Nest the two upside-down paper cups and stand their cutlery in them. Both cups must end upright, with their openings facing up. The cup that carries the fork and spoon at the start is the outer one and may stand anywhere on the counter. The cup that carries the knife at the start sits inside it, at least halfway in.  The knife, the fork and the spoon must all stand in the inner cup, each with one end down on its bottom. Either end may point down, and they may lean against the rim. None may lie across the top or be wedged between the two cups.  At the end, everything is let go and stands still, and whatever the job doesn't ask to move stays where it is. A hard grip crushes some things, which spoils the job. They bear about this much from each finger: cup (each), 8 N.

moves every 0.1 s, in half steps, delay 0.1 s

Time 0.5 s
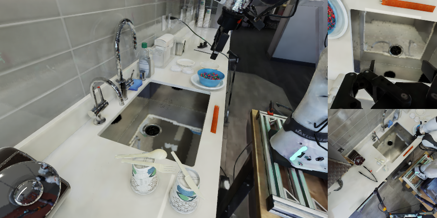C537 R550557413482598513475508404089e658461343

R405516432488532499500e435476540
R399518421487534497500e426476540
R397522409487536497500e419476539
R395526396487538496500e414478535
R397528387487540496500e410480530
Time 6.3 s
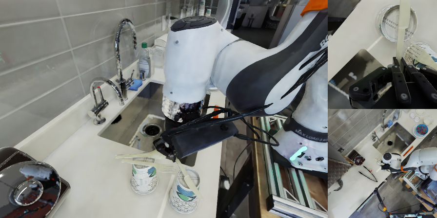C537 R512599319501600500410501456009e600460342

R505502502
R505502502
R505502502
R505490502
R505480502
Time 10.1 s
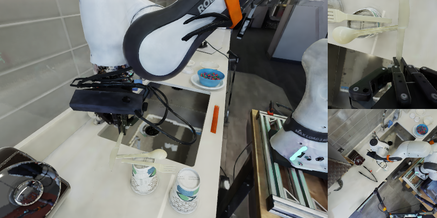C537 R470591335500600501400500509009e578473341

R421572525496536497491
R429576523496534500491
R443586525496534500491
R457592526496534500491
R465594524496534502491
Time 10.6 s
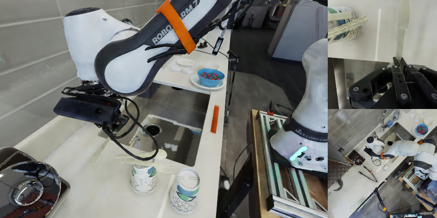C537 R461604341502600502404502529009e567483341

R470570515496524505491
R474564507496518506491
R478556500496516506491
R479554499496514506491
R482550500496514506491
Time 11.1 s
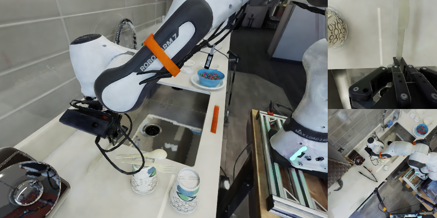C537 R460616344503600501408502540009e562490341

R482546500496512506491
R482534500496510506491
R481528498496506506491
R481526498496506506491
R480526497496504506491
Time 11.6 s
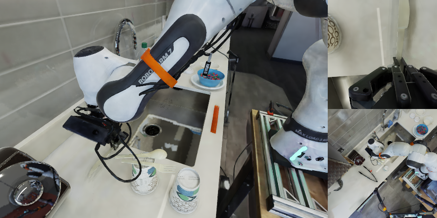C537 R460621344503600501410502543009e560493340

R481528498496504506491
R483528497496504506491
R483526497496504506491
R483520497496504506517
R482514496496504506517
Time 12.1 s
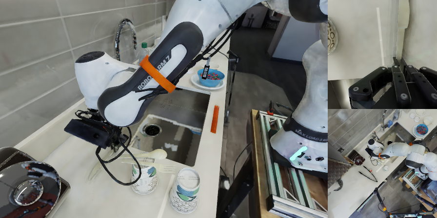C537 R460624344503600502410502543009e559494340

R482510496496504506517
R482508496496504506508
R485508497496504506500
R485510497496504506500
R487510497496502505500
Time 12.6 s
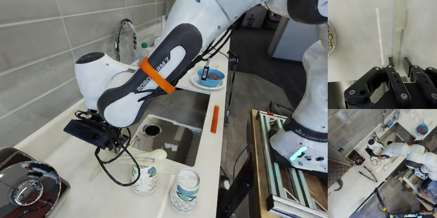C537 R459625344502600501410501544026e558495340

R493508499
R496504500
hold
hold
hold
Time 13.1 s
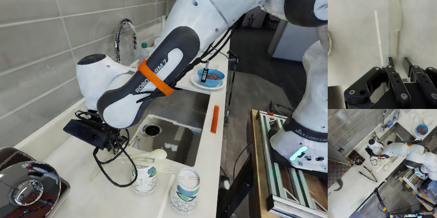C537 R458626344500600500411500545026e558496340

hold
hold
hold
R508474494491496500500
R514450493484494499500
R540444486470490499540
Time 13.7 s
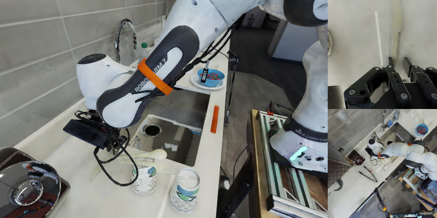C537 R457625343500600497410501543026e559495342

R570442482460488496540
R604452478453484495540
R624460475450482494540
R604470480464486496540
R610474477465486498531
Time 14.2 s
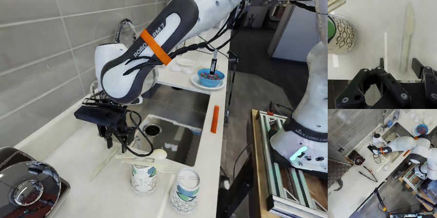C537 R466619341500595469407511534068e563488352

R615476470462486497521
R598478472471488497511
R604476478467488497500
R609474476462486499500
R619472473454484501500
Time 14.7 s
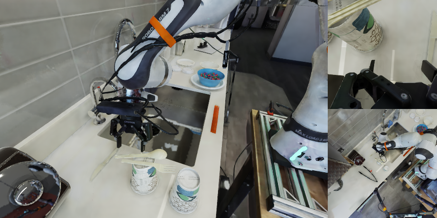C537 R478617336501586449404516524089e568483361

R625472476451484500500
R623470477450484503500
R619470473448486504500
R613468467449486506500
R611470461449486506500
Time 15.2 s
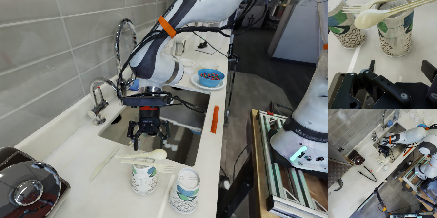C537 R495614332503564423402516510089e571482371

R605474455449488506500
R598478450449488506500
R574488460462492501500
R565490460465494502500
R560490460467494501500
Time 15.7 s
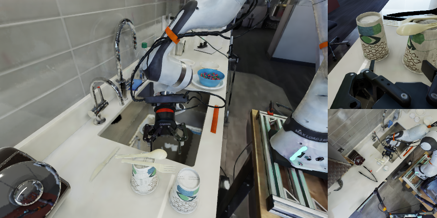C537 R507611326504541409400510500089e573484379

R560488460467494501500
R551492472476494497500
R545492475476496497500
R542492476477496498500
R539490475475496499500
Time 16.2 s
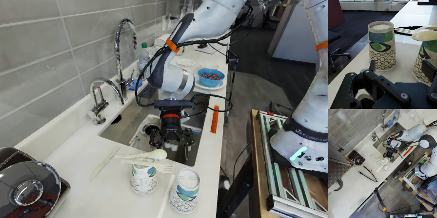C537 R512609321504525403400505497089e571489383

R538492478477496498500
R536494479479496498500
R533494481470494499500
R532492479461494502500
R526494485464494500500
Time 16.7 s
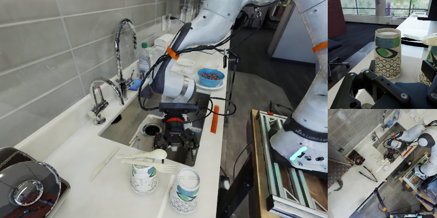C537 R516608318505511401400499495089e570494387

R522500491474496498500
R520502494486496494500
R521498496492494493500
R521494496496492493500
R522492495498492492500
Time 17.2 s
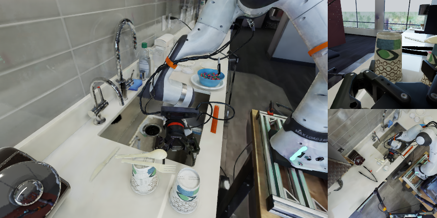C537 R516608318503500400400497497089e568501392

R522496495498492492500
R521500496501492493500
R517502498502494495500
R511504499
R506504499
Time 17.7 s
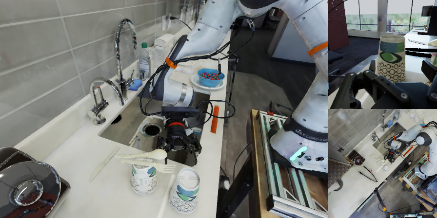C537 R518607317506499400400499494089e568501392

R504502500
R504502500
hold
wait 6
R502494472504502500500
R506492445507504501500
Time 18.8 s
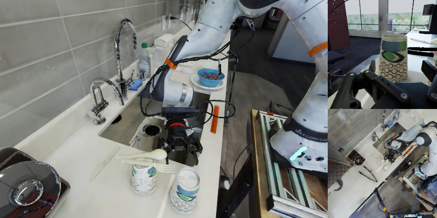C537 R519608317507499400400501493089e568500390

R505492419507506501500
R503494400508506503500
R500496412508506503500
R499498424506504504500
R497498437506506504500
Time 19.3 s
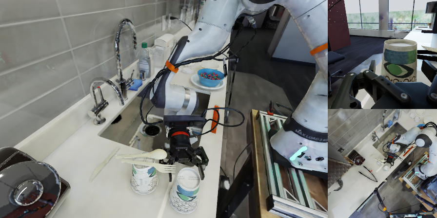C537 R521607301508501400400502492089e566498386

R493498461504508503484
R491500478504508503484
R489500492504508503487
R487500497502508504500
R487498497502508504500
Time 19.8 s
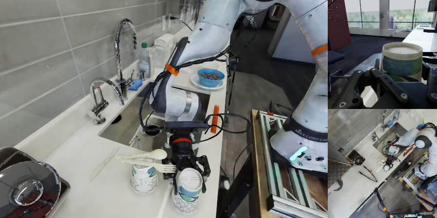C537 R522607297508502400400502492073e565497383

R488498499502506504500
R492498497501506502500
R495496498
R497498499
hold
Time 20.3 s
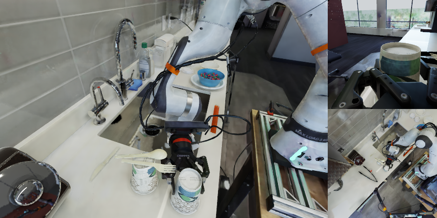C537 R520607296505503400400500495073e566496383

hold
R496514502
R493526504
R494530501
R494532501
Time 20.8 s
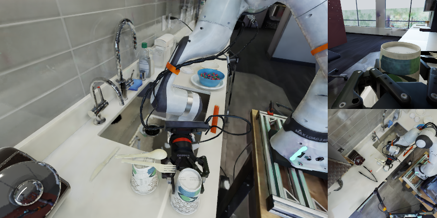C537 R520608297504504400400500496073e566497384

R494532501
R494532501
R492532502
R492534502
R493534504
